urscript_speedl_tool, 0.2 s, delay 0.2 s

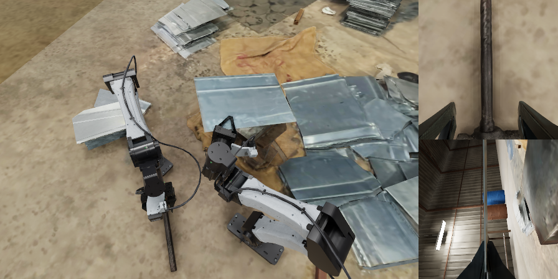R 66 555 455, 30 -6 95, -9 99 9, 2. L -158 785 245, 12 87 -47, -97 0 -25, 60. Camera 886, 0 82 57, 100 0 0

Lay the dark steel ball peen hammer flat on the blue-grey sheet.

speedl(in_tool([0.000, 0.022, 0.001, 0.00, 0.00, 0.00]), a=5) # right
rq_move(255) # right
speedl(in_tool([-0.028, -0.002, 0.043, 0.00, 0.01, -0.01]), a=5) # left
rq_move(99) # left
